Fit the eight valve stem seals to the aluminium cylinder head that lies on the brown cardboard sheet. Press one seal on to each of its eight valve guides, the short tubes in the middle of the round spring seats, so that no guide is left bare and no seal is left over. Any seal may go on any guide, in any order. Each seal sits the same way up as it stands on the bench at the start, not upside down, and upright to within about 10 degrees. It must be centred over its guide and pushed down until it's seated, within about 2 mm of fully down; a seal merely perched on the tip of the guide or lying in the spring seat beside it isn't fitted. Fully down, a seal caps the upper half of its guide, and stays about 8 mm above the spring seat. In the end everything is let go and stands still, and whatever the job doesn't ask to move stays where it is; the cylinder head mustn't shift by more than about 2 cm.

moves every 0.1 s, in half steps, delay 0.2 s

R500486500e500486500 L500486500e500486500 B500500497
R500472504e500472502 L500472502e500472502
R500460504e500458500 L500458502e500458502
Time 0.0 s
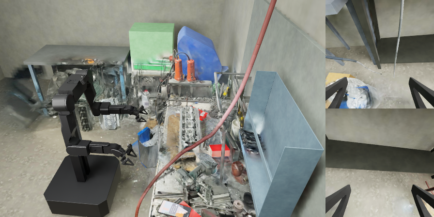C534 R446846577583552482489484402100e328823583 L461844711586551500493512401099e343823729

R500448504e500448500 L500446502e500446502
R500440504e500440502 L500438502e500438500
R500432502e500432502 L500430502e500430500
R500424502e500424502 L500424502e500424500
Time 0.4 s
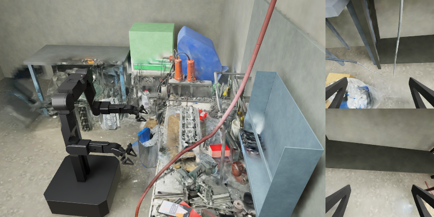C534 R446844577583552482489484402100e328821583 L461842711586551500493512401099e344821729

R502414504e500416502 L500416502e498416500
R504416502e500416502 L502424500e498416498
R504432502e500422502 L502436502e498422498
R502446504e500428504 L502450504e498428498
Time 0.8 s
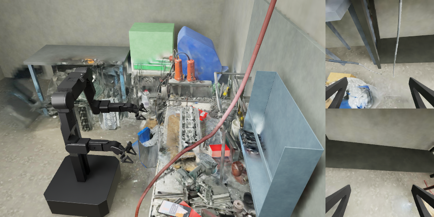C534 R446839577583553482489484402100e328818583 L460837711585552500492512401099e344818729

R502452504e500434504 L501458506e498434498
R500460504e500440504 L501462506e498440498
R500468504e500446504 L498466504e498446498
R498470504e500452504 L500466504e500450500
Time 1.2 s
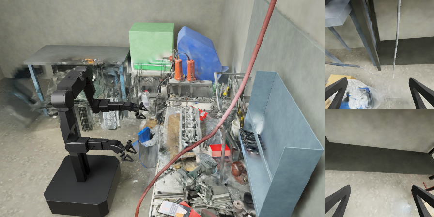C534 R446835577584552482489484402100e328815583 L461834711586551499492512401099e344815729

R498468504e500458504 L500466504e500456500
R500466504e500464502 L500468502e500462500
R500472504e500470502 L500472502e498468500
R500478504e500476502 L500478502e500474500
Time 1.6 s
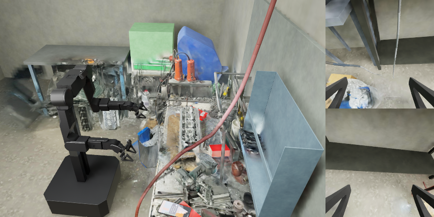C534 R446834576583552482489484402100e328812583 L460833711586552500492512401099e344812729

R500484504e500482502 L500484502e500482500
R500490504 L500490500
R502494504 L500494500
R502496504
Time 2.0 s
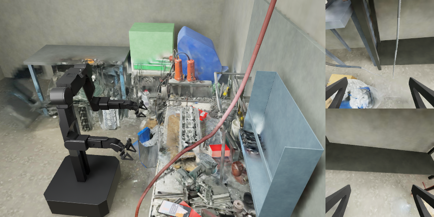C534 R446832576583552482489484402100e328809583 L460830711586552500492512401099e344810729

R500498504
R500498504
R500496504
R502496504
R502496504
R500498502
hold
R490506503 L498488500500500500460
R480514504 L496476500500500500460
R456534506502500504500 L494446501500500498460
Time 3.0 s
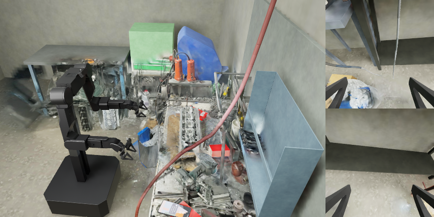C534 R446831576583552482489484402100e328809583 L460830711585552500492512401092e344810729

R439546510503500506500 L490428503500500500460
R456530506 L494442505500500496475
R458526506503502506500 L495438507500500496490
R456526506505502508500 L489434507498500502500
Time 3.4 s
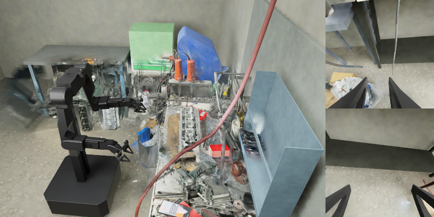C534 R438838578582555483490484402100e322809583 L459822710584554500492512401028e344809729

R438540508505502510500 L490412505498502500500
R452532504505502508500 L499434506
R456528504505502510500 L503430506500500496500
R456526502507502511500 L494428505498500502500
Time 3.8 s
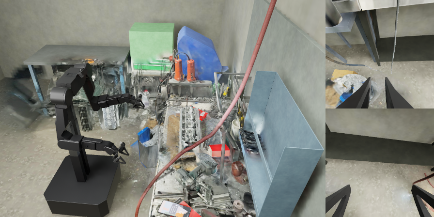C534 R430845579579560484491485401100e315809584 L456813711582557499492510401023e344809730

R440538503507502515500 L494406503496500500500
R450532501505502512500 L501422506
R454530500505502510500 L500424504500502496500
R450532501505502512500 L492428505498502502500
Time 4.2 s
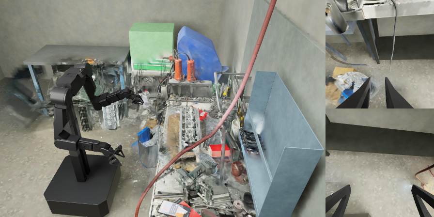C534 R421852581573567486491488401100e309809585 L454801711580560499492508401023e348808731

R436544502506502518500 L495406507498500498500
R450534501505502514500 L499424506
R456530498505502512500 L498430504500500498500
R448538499505504514500 L490432505499500506500
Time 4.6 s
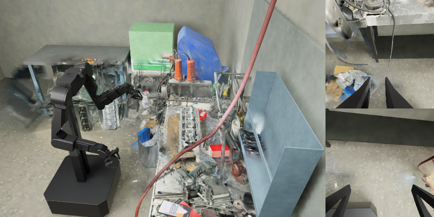C534 R411859582567573488492491401100e303808586 L452790711578563497491506401023e354807731

R430552500506504520500 L497406506496500498500
R444544499505504516500 L499424506e545474528
R448542501505502514500 L495434507500498498500e560388677
R444544501507502515500 L488434503503502506500
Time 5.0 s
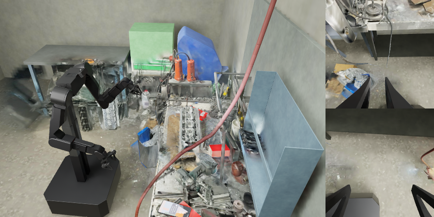C534 R403865583561579490492493401100e298807586 L451778711575566495491503400023e364801736

R426556501508504521500 L488412519516504502500
R440546498504504518500 L491430511512504499500e566326620
R445542497503502514500 L489442491506506499500e548368558
R444544501505502512500 L482450484501506506500
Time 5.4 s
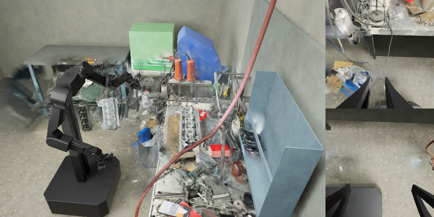C534 R393873584553584493492497400100e294805586 L450765714573568495494500400023e377772768

R432552500505502514500 L491418507506502497500
R442544497503502514500 L493438507e520402526
R453534496501504510500 L490462499e514424517
R465526495 L490468497
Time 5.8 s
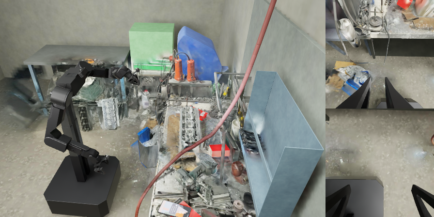C534 R384880585547588495492499400100e291804587 L448754712572570494492500400023e385749776

R460528500 L494458501502500498500
R458530500503502508500 L494466503e505450508
R466524499503502506500 L494474505
R478516496 L496480504
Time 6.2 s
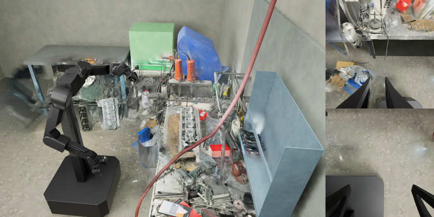C534 R379884585546589496492499400100e289804587 L446748712571570494491500400023e387739778

R478514496 L496486500e499464506
R476516496 L494484501e499456508
R474518498 L497476506
R472518499 L494480503
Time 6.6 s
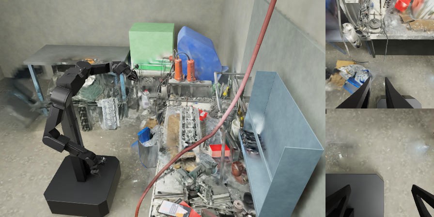C534 R377886586545589496492499400100e288803587 L446746711570571493491500400023e388733779

R476516498 L496488500
R480512498 L498490500e497470506
R486508497 L498494500e495472507
R488506499 L497490506
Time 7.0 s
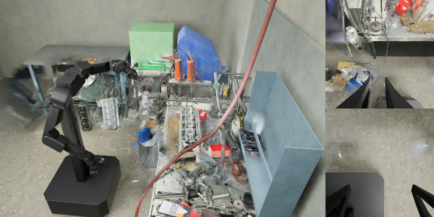C534 R374888585545589496491499400100e287803587 L445743712571570494491500400023e388729779

R488506499 L498494504
R488506499 L498496504
R488506497
R494502497
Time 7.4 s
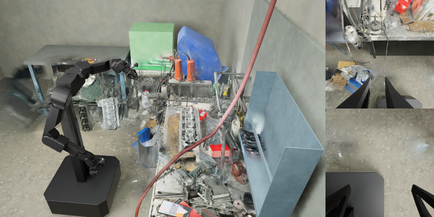C534 R374888586545589496491500400100e287803587 L445743712570571494491501400023e388726780

hold
hold
hold
B505498498
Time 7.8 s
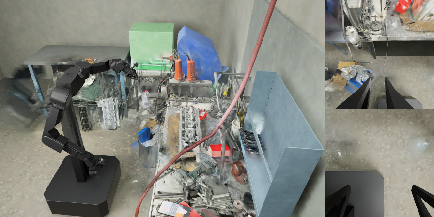C534 R373889585544590496491500400100e287803587 L445743712571570494491501400023e388726780

B510497496
B514495494
B518494493
B520493493
B520493492
B520493492
B520493492
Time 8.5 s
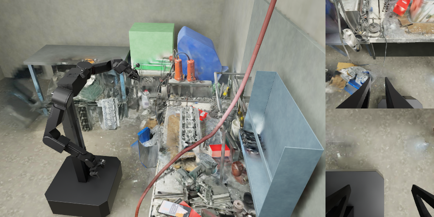C534 R376889583544590495489500401100e290803586 L449743709571570493490501401023e393726777

B520493493
B519493493
B519493493
B519494492
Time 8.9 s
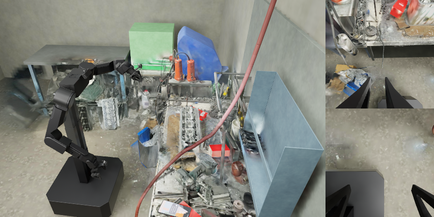C534 R379889580544590494488500401100e293803584 L455743704571570492488501401023e399726774

B519494492
B520494492
B520493493
B520493493
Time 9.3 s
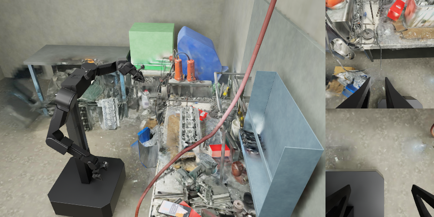C534 R382889577544590494486500401100e297803583 L460743700571570491487501401023e405726770

B520493493
B520493493
B520493492
B520493492
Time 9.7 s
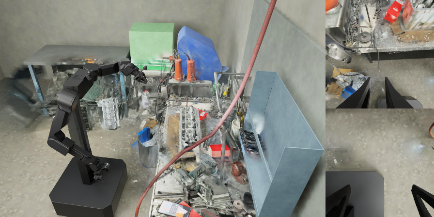C534 R386889573543590493485500401100e300803581 L465743696570570490485501401023e412726767

B519493492
B519493493
B519493493
B519494493
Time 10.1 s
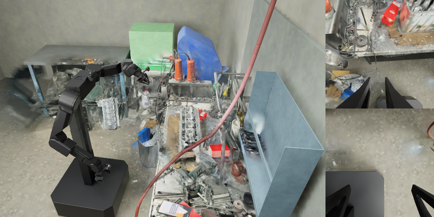C534 R389889570543590492483500401100e303803579 L470743691570570489484501401023e418726763

B520494493
B520494492
B520493492
B520493492
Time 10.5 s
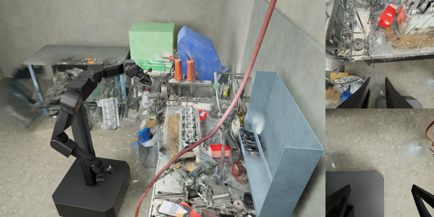C534 R392889567543590492482500402100e307803577 L475743687570570488482501402023e424726760

B520493493
B520493493
B520493493
B519493493
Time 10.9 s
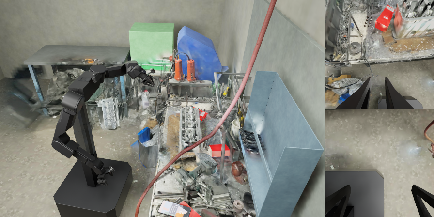C534 R396889564543590491480500402100e310803575 L480743682570570487481501402023e430726756

B519493492
B519493492
B519493492
B520494493
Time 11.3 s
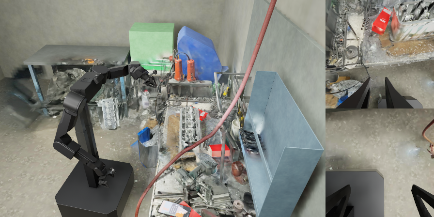C534 R399889560543590490479500402100e314803573 L485743678570570486479501402023e436726752

B520494493
B520494493
B520493493
B520493492
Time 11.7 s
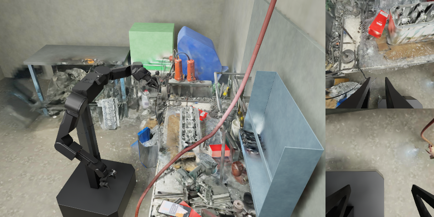C534 R402889557543590490478500403100e317803571 L490743673569570485478501402023e442726748

B520493492
B520493492
B520493493
B519493493
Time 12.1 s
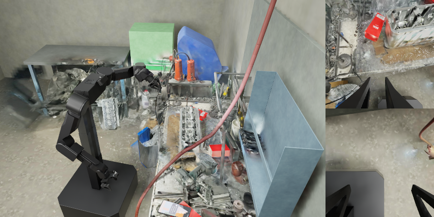C534 R405889553543590489476500403100e320803568 L495743668569570484476501403023e448726744

B519493493
B519494493
B520494492
B520494492
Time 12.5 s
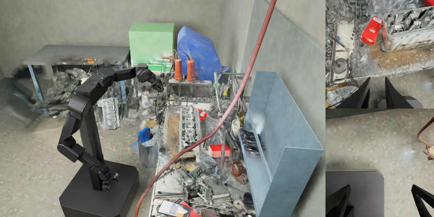C534 R408889550543590489475500403100e323803566 L500743663569570483475501403023e454726740

B520493492
B520493493
B520493493
B520493493
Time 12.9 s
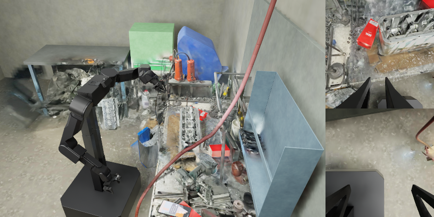C534 R411889546542590488473500404100e326803564 L504743658569570482473501404023e459726735

B520494493
B519494493
B519494492
B519493492
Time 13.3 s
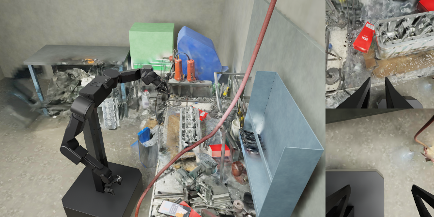C534 R414889543542590487472500404100e330803561 L509743653568570481472501404023e465726731

B520493492
B520493493
B520493493
B520493493
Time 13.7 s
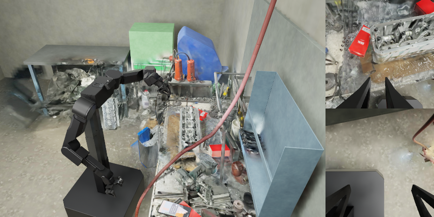C534 R416889539542590487470500405100e333803559 L513743648568570480471501404023e471726727

B520493493
B520494492
B520494492
B520494492
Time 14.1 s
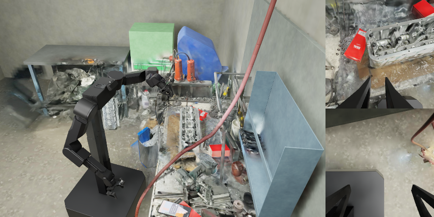C534 R419889535542590486469500405100e336803556 L518743643568570479469501405023e476726722

B519493493
B519493493
B519493493
B520493492
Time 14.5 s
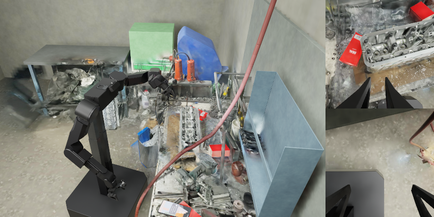C534 R422889531542590485468500405100e339803554 L522743638568570478468501405023e482726717

B520494492
B520494492
B520494492
B520494493
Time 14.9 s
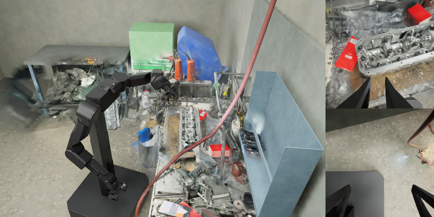C534 R424889528541590485466500406100e342803551 L526743633567570477466501406023e487726713

B520493493
B515495495
B510496497
B506498498
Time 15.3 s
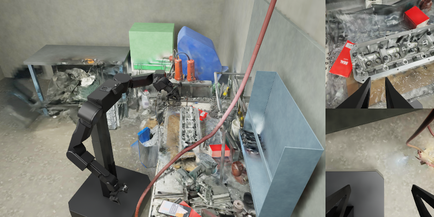C534 R427889524541590484465500406100e345803549 L530743627567570476465501406023e492726708

hold
hold
hold
hold
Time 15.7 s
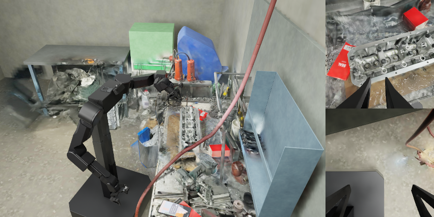C534 R428889523541590484464500407100e346803548 L532743626567570475465501406023e494726707

L506500511
L513502518499502503500
L527508543
L542518565500496506500e449492558
L546522577502496512500e444484560
L550514580504498511500
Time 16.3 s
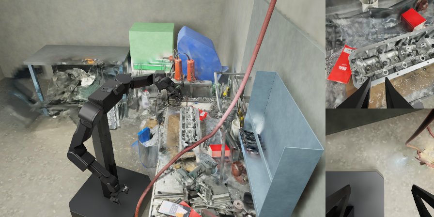C534 R428889523541590484464500407100e346803548 L534743628565571472461499408023e490726711

L550508571500498511500
L547522574502498516500
L546524575503502520500
L550524580503500520500
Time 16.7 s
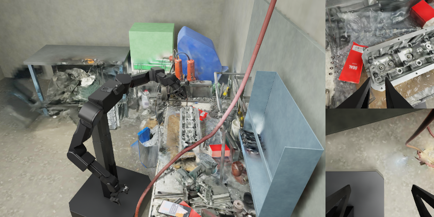C534 R428889523541590484464500407100e346803548 L542746640558576471458498409023e481724720

L535516559501496515500
L532522556501498515500
L530528557501506519500
L543534580502500523500
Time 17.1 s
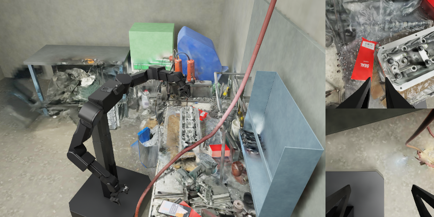C534 R428889523541590484464500407100e346803548 L549749651549582471455495411023e477723724

L532524563502494516500
L528526558502496516500
L526532557501506519500
L538538571500502523500
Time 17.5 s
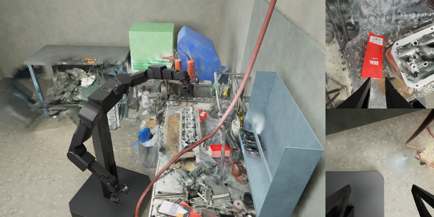C534 R428889523541590484464500407100e346803548 L555753660538588470452491412023e476722724

L529528553502498516500e510488492
L528530541499500515500e517488487
L525530544502508516500
L538538565502502521500
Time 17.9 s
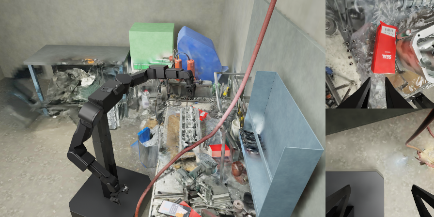C534 R428889523541590484464500407100e346803548 L559759671525592470451486414023e478722723

L528528545499500515500
L528524541499500513500
L524532546500506517500e537490467
L534540556499502520500e550484451
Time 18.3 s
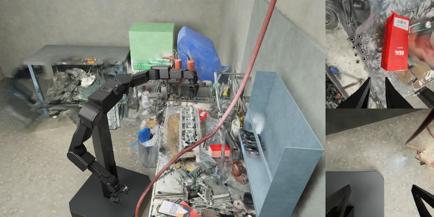C534 R428889523541590484464500407100e346803548 L563765680513595471448482416023e483722719

L530554555503500520500
L525564544502498516500
L516552526502498512500
L507552508504498509500
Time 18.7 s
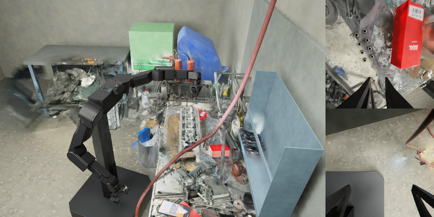C534 R428889523541590484464500407100e346803548 L568773688500595470446475420023e490720711

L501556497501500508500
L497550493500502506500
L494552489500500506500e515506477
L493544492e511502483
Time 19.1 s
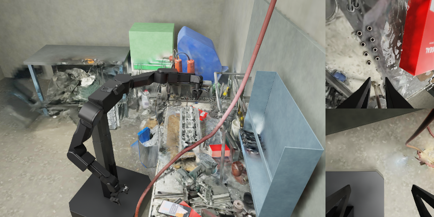C534 R428889523541590484464500407100e346803548 L569782689495596471447473419023e496722704

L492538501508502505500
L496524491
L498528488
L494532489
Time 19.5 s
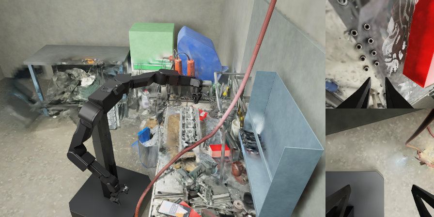C534 R428889523541590484464500407100e346803548 L569788688494595471448472419023e498723702

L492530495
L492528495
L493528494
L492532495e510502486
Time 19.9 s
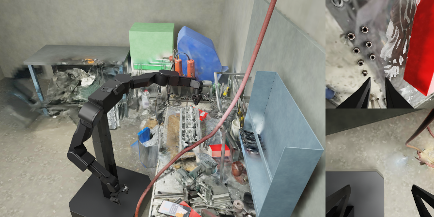C534 R428889523541590484464500407100e346803548 L569791686494595470448472419023e499724700

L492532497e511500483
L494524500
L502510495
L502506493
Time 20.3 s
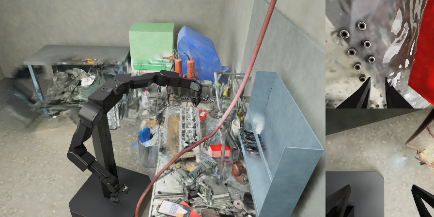C534 R428889523541590484464500407100e346803548 L568797686492595471449472419023e500725699

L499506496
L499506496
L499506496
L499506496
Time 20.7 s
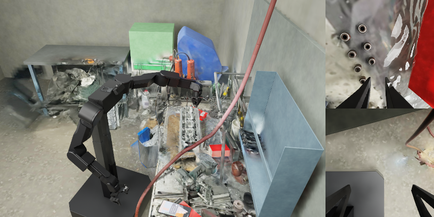C534 R428889523541590484464500407100e346803548 L568797685493595471448472419023e500725698

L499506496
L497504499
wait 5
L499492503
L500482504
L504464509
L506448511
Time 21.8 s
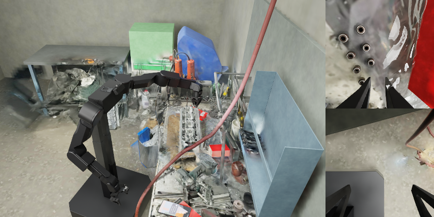C534 R428889523541590484464500407100e346803548 L568797685492596471448472419023e500725698

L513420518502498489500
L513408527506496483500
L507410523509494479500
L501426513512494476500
